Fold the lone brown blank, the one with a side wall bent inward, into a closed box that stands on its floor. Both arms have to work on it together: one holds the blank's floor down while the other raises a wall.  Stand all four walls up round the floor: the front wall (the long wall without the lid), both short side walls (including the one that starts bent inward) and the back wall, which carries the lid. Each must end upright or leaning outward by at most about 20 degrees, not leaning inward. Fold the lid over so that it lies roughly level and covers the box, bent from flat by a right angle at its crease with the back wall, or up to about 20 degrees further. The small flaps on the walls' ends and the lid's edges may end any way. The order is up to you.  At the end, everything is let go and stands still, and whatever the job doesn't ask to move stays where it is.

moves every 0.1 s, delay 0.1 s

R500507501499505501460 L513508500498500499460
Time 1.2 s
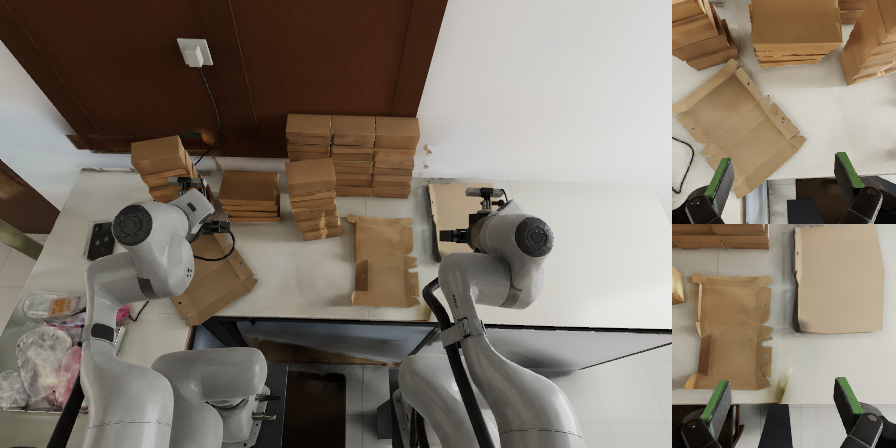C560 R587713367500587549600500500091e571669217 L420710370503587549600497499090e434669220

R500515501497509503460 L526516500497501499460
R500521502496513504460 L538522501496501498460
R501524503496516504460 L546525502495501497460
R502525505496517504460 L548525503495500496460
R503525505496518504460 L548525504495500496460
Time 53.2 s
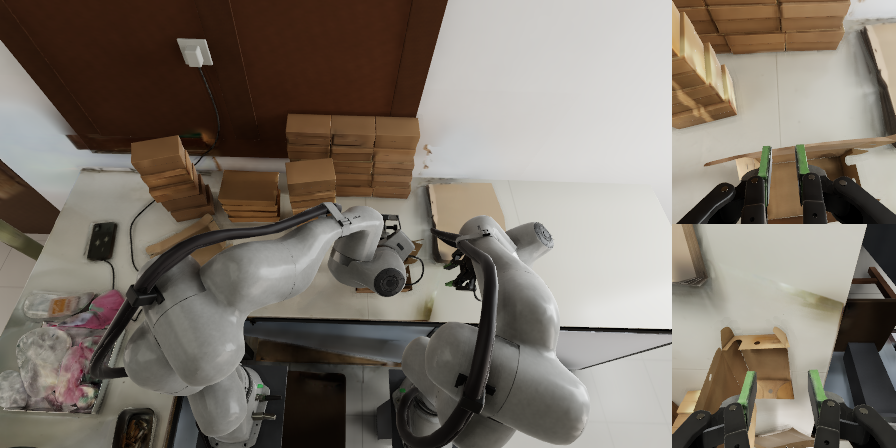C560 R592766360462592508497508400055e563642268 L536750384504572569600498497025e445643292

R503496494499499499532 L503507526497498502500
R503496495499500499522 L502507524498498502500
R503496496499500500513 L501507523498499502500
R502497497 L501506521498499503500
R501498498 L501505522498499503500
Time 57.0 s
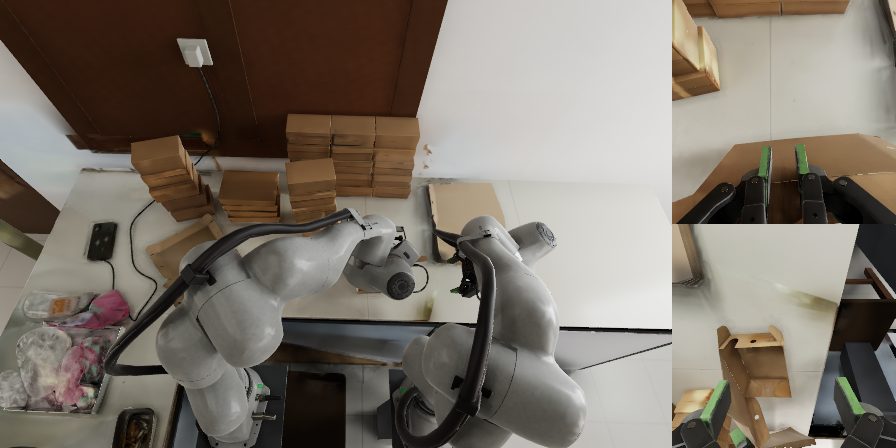C560 R593765359462592507497507400091e562642268 L541769380500578563600500500025e459647299

L493529468488497500500
L494533472485498500500
L495536476484500500500
L496528484488500500500
L496528489489500500500
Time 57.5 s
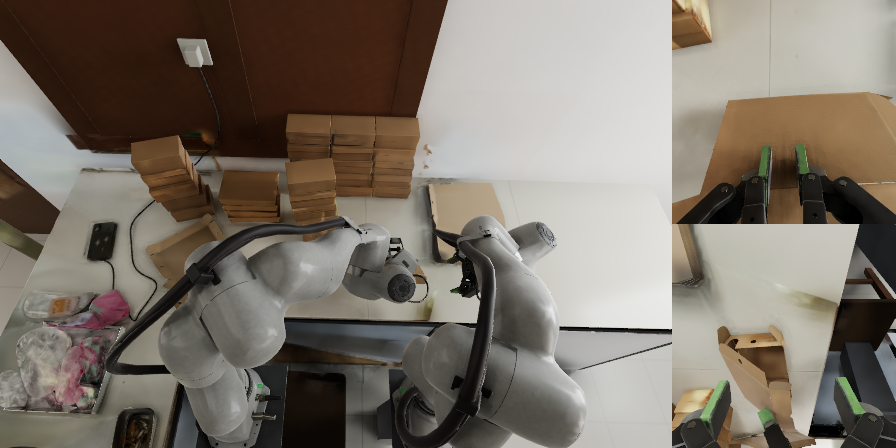C560 R593765359462592507497507400091e562642268 L540778370499587550600499503025e460648299

L496526490490501500500
L497525491491501500500
L497524493492501500500
L497522494493501500500
L497519496493501501500
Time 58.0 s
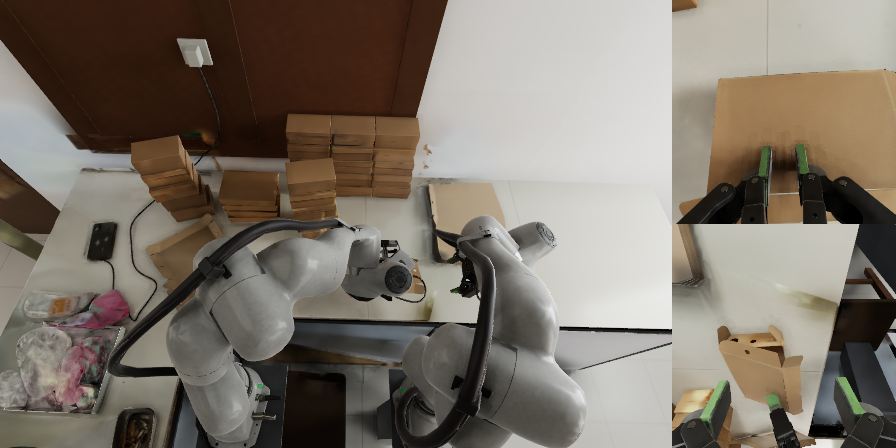C560 R593765359462592507497507400091e562642268 L540786367499592540600499504025e463650302

L498517497494501501500
L499514498495501500500
L500514499496501500500
L500514499496501500500
L500513499496501500500
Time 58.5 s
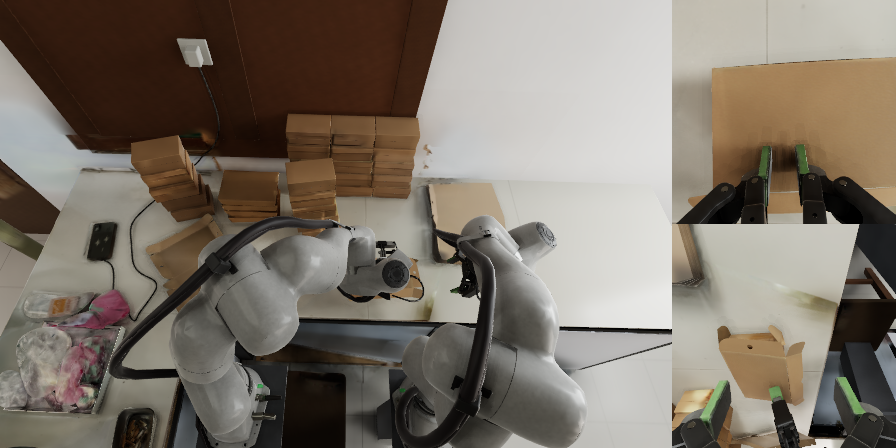C560 R593765359462592507497507400091e562642268 L539790366499594534600499504025e464651304

L500510500
L501508500
L501506501
L501505500
L501505500
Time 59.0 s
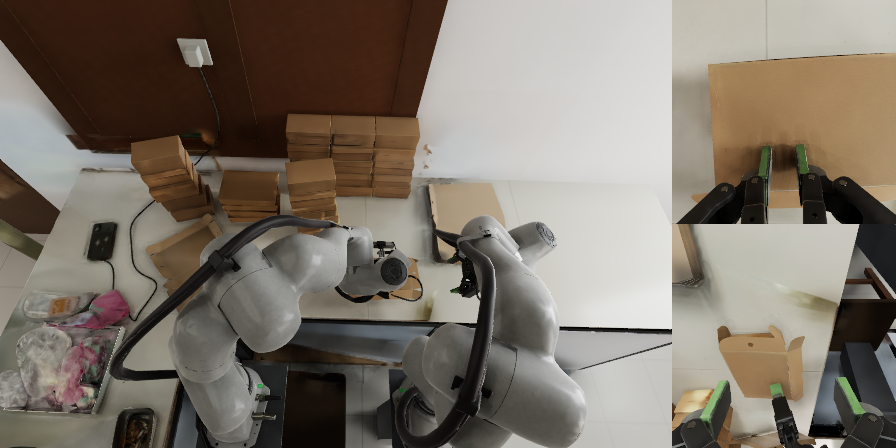C560 R593765359462592507497507400091e562642268 L539792366500595531600499503025e465652305

L501505500
L501504501
L501502501
hold
hold
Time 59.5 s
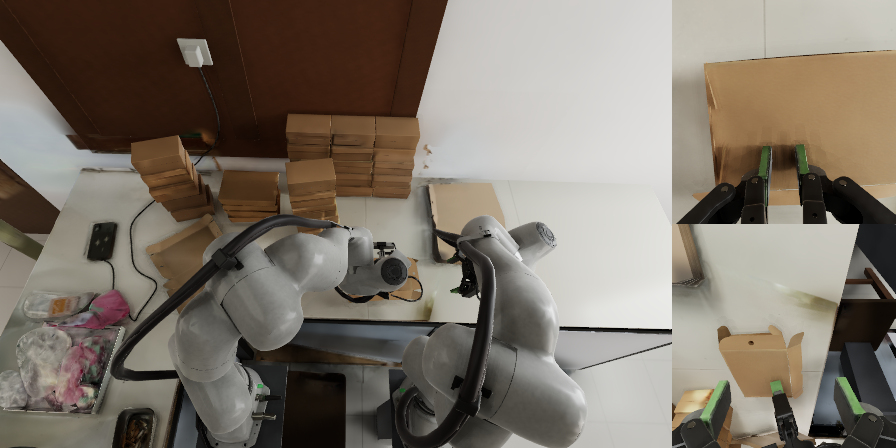C560 R593765359462592507497507400091e562642268 L539793366500595531600500503025e466652306

hold
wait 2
L499482500
L499466500
L495451498500500500540
L488440497501499500540
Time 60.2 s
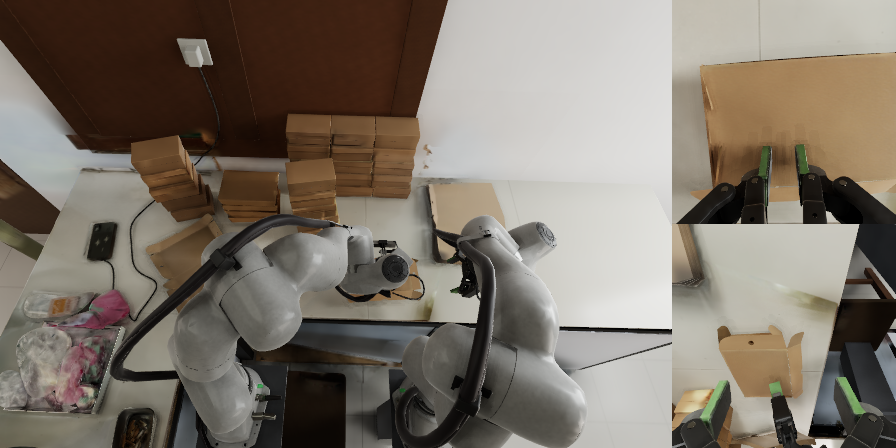C560 R593765359462592507497507400091e562642268 L541790366501595530600498503027e464651305

L471441489501500498540
L455447481499500496540
L443458475498500495540
L440467474498500495532
L446473475499500494522
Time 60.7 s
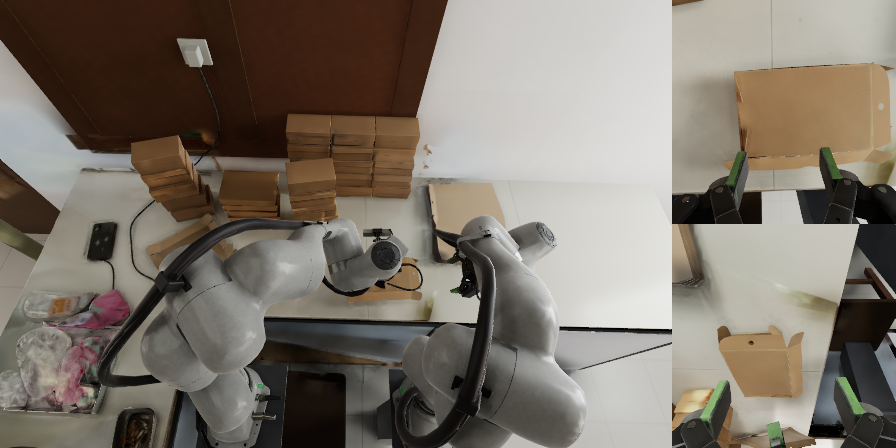C560 R593765359462592507497507400091e562642268 L535772365506596528600493503073e450644295

L460481479500500495512
L466485482500500495500
L472488484499501496500
L474489485499501496500
L477490487499500497500
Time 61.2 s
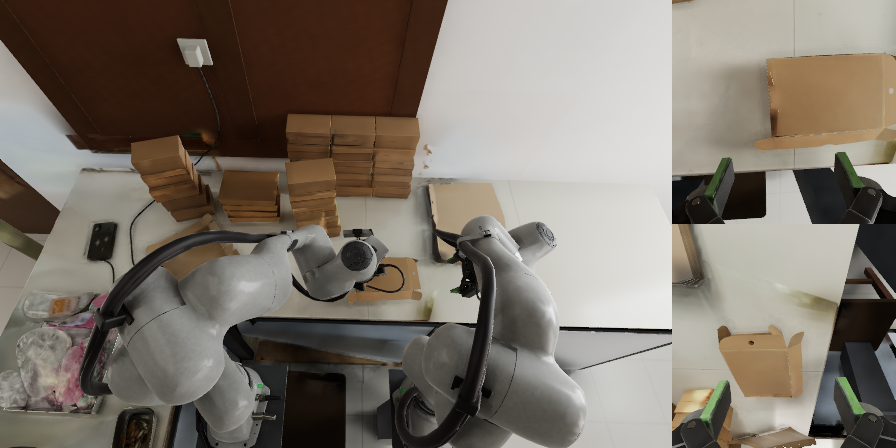C560 R593765359462592507497507400091e562642268 L523765360511596527599488502090e437641285

L480491487500500497500
L483493487
L484494487499500497500
L485495487499500497500
L485495487499500497500
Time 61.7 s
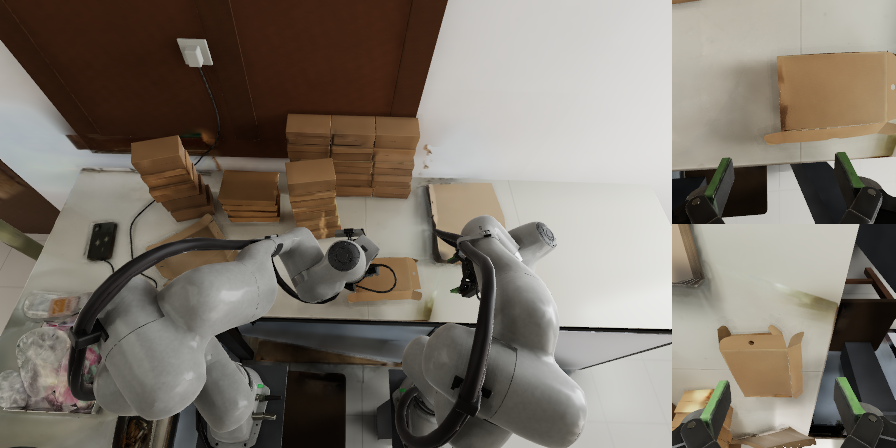C560 R593765359462592507497507400091e562642268 L519762359513595527599485502090e431641280

L487496488
L490497489
L492498490
L494500490
L495501491
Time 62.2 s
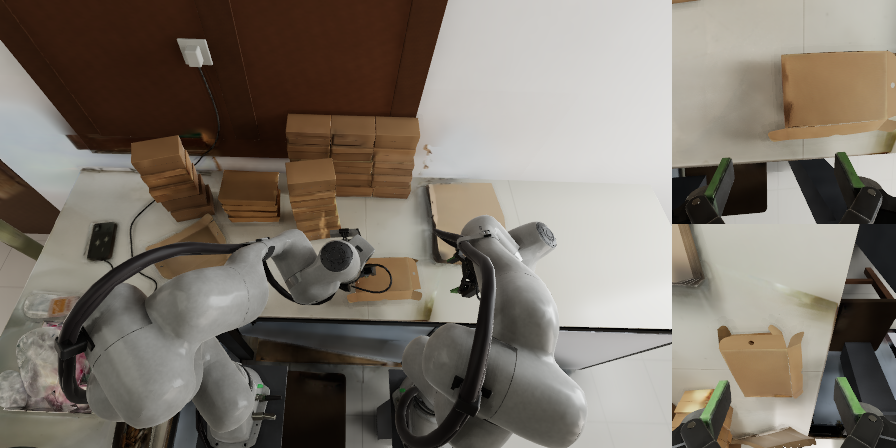C560 R593765359462592507497507400091e562642268 L516761358515595527599484503090e428641278

L495501491
L495501491
L495500492
L496499495
L498499497
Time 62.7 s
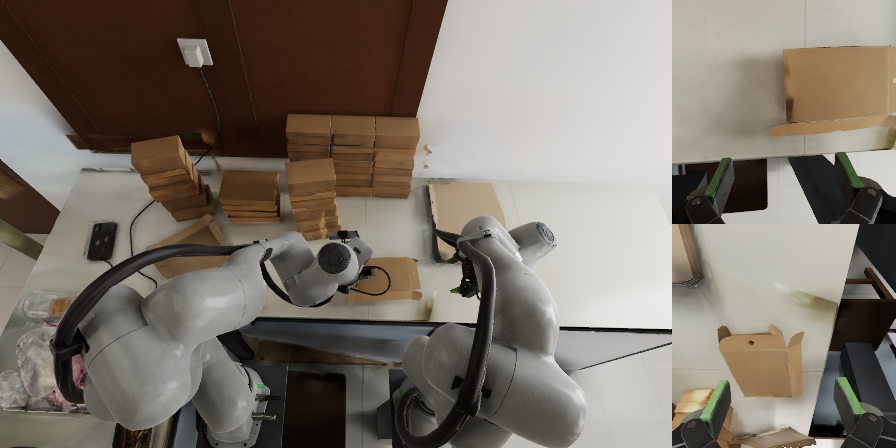C560 R593765359462592507497507400091e562642268 L515761356515595527599483502090e426641277

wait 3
L501501501
L501501501
L501501501
L501501501
L501501501
L501501501
L501501501
L501501501
L501501501
L501501501
hold
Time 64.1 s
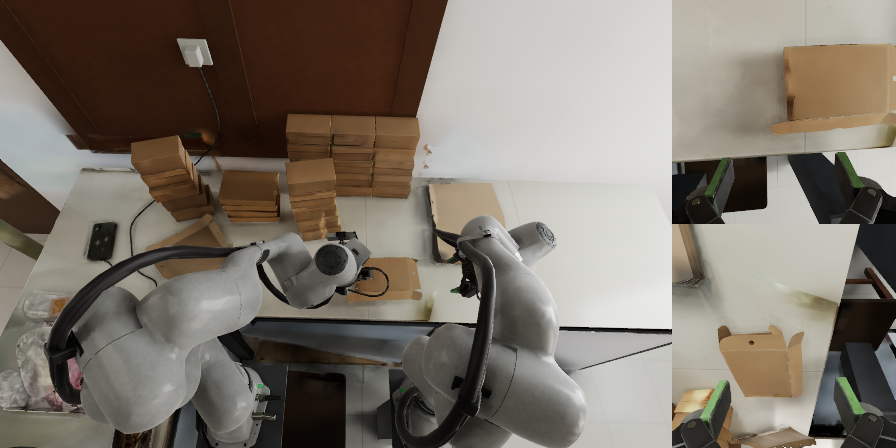C560 R593765359462592507497507400091e562642268 L515761355516595527598483502090e425642276

hold
L501499502
L501499502
L501499502
L501499502
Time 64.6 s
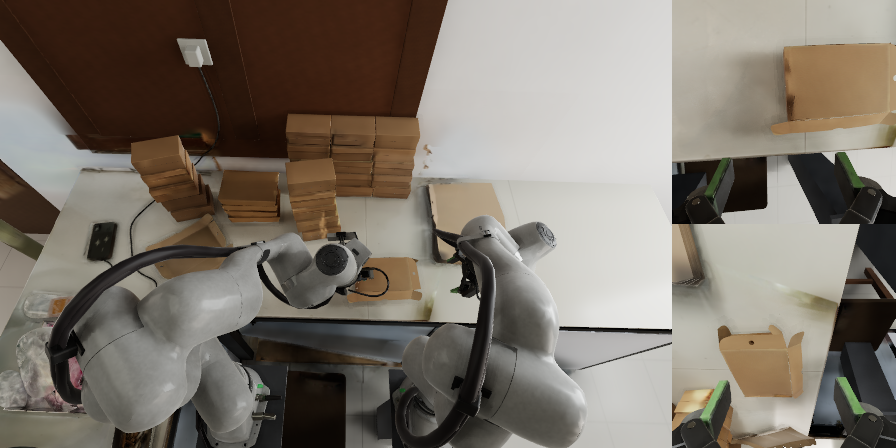C560 R593765359462592507497507400091e562642268 L515761355516595527598483502090e425642276

hold
hold
hold
hold
hold
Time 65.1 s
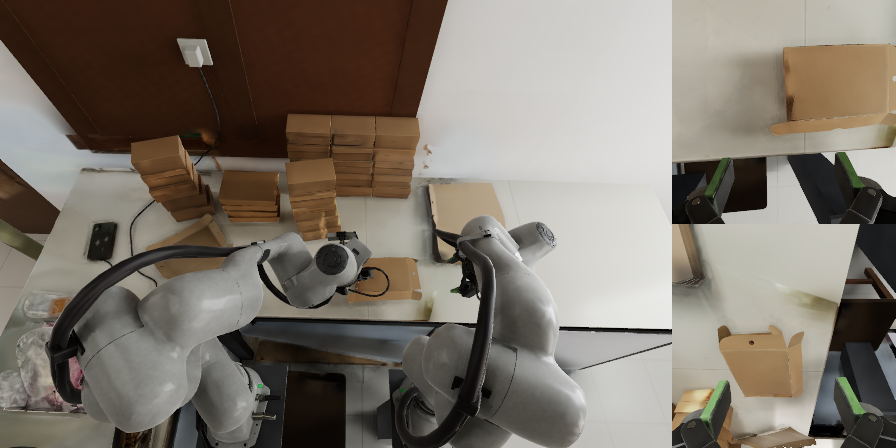C560 R593765359462592507497507400091e562642268 L515761355516595527598483502090e425642277

done
